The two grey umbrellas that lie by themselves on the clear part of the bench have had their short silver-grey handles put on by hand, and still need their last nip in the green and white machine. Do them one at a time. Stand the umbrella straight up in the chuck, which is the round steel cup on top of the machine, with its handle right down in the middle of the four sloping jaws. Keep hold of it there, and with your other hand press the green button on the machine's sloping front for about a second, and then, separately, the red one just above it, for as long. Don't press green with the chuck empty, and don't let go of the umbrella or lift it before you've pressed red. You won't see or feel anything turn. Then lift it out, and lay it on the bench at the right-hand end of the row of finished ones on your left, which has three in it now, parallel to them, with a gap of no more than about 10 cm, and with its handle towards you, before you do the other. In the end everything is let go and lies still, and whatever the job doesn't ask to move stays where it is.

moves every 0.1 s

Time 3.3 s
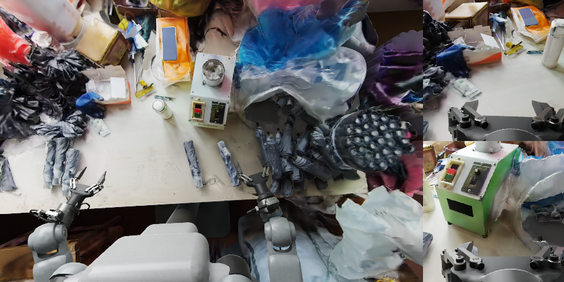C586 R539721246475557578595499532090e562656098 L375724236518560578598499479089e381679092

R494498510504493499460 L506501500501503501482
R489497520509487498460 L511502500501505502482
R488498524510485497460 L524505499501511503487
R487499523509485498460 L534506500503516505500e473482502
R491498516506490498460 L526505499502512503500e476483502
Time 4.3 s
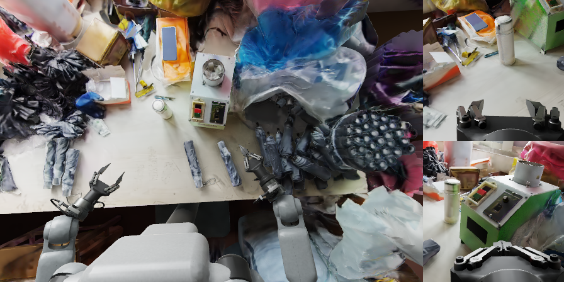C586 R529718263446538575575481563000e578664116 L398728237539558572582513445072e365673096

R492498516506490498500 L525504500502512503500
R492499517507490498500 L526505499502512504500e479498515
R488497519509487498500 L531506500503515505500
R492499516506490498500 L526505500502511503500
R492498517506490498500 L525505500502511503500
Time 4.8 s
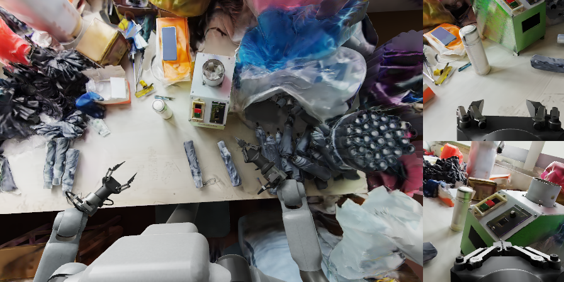C586 R524717270434531568562471573000e586667131 L411730237550559564567521429072e354673105

R489497519508487498500 L531506500503515505500
R493498517507490497500 L525505500502512504500
R493498518507490497500 L526505499502511503500
R488498519508487498500 L531507499503515505500
R493498517506490498500 L525504500502512504500
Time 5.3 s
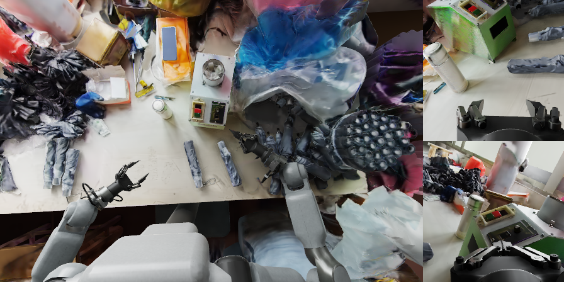C586 R519716278422524558546459579000e592668147 L426732237559560554547529417072e345676118

R498498510503496498500 L525504500502512503500
R500499503 L531507499503515505500
L524505500503511504500
L525504500502511503500
L531507500502515505500
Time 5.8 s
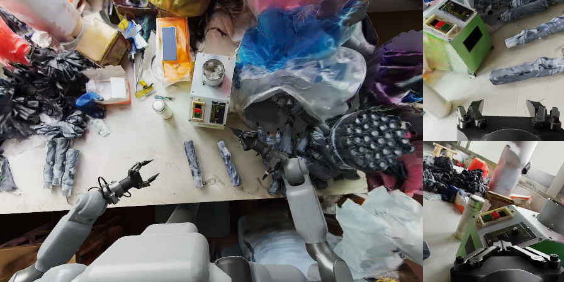C586 R518715280421524556544458579000e593668150 L439735237565563542525535410072e341682133

L524504502502511504500
Re497506498 L525504501503511503500
Re497506498 L531507499503515504500
L524504501502511503500
L525504502503511504500
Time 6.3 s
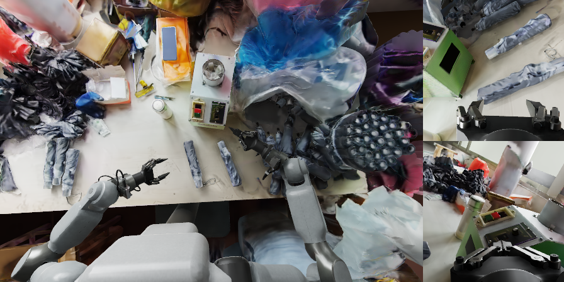C586 R518715280421524556543457579000e592669150 L452738237568566531502540408072e344692149

L531507500503515505500
L526503501502511503500
L524504502502511503500
L531507500503515505500
L525504502503511503500
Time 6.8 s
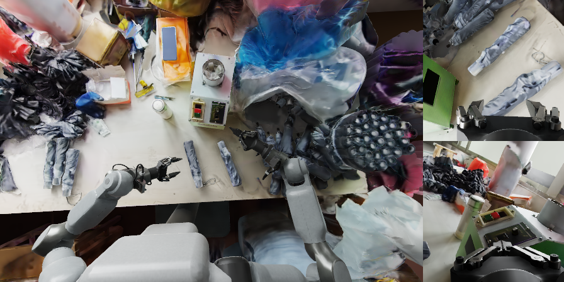C586 R518715280421524556544457579000e592669150 L466740238569570518478543413072e352701165

L525504501502511503500
L529508500503515506500
L525504502503511504500
L524505502502511504500
Re497505498 L530508500502515505500
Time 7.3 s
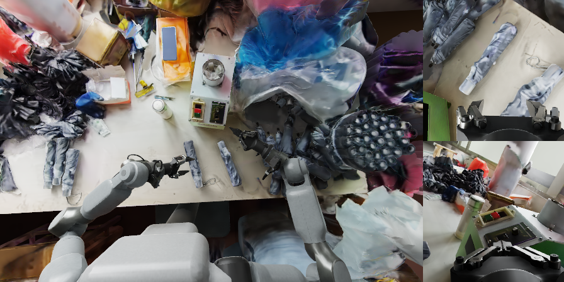C586 R518715280421525556543457579000e592670150 L479743238566575505456544422072e362706181

Re497505498 L525504502503511503500
L523506502503511504500
L529508500503515505500
L526504501502511503500e519494536
L523507502502511504500e518489538
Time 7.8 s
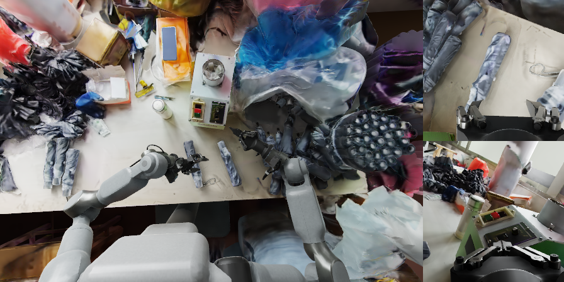C586 R518715280421524556544457579000e591671149 L493745238561579495438544435072e374707197

L528509502503515506500
L525505501502511504500
L521506502502510504500
L522508501503511505500e522481536
L525505501503511504500e522477540
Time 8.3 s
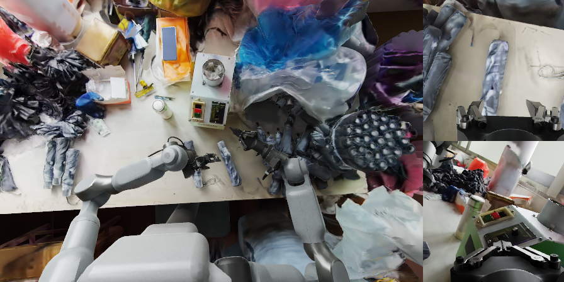C586 R518715280421524556543457579000e591671149 L506747238553584486422541452072e386702213

L510505503502506503500
L509504502501505503500
L511504501501506503500e513484521
L514502501501506502500e512480524
L507504503501505502500
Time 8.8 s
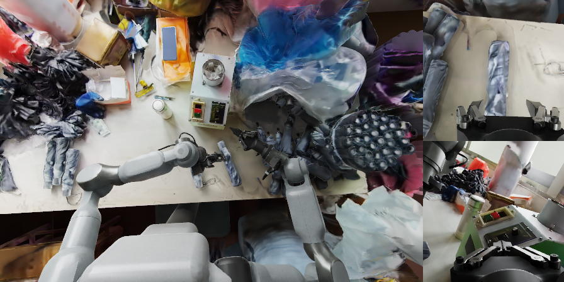C586 R518715280421524556543457579000e591671149 L511749239548586482416539462072e392694224

L507503501501504501500
L506502501501503501500
L505502501e505485514
L505502501500502501500e504482516
L503502502501503502500
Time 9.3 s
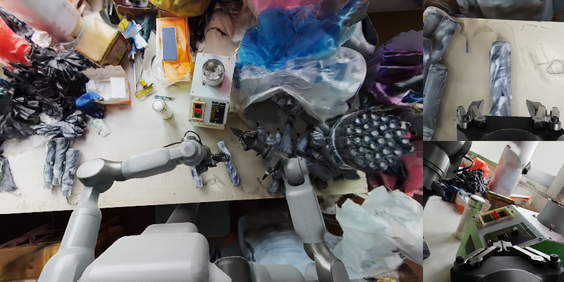C586 R518715280421524556543457579000e591671149 L514749239546587481414538466072e395689229

L504502501501503502500
Re498504499 L503501500
Re498504499
Le498496503
Le498496503
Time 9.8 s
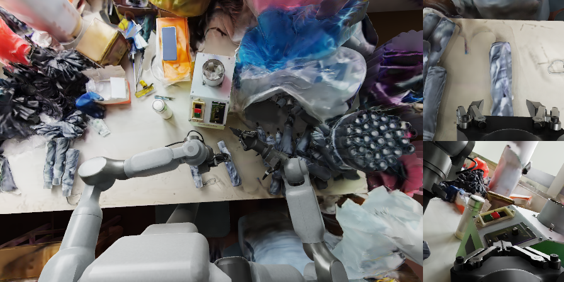C586 R518715280421524556543458579000e591672149 L515750239544588480413537468072e397688231

hold
hold
hold
L507513497
L513524495
L513527493
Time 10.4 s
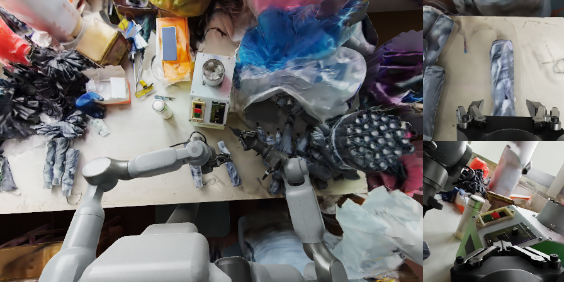C586 R518715280421524556543457579000e591672149 L519755238544587480413537468072e400689230

L507516497
L506512498
L507513498500499500500
L507514496
L505511497
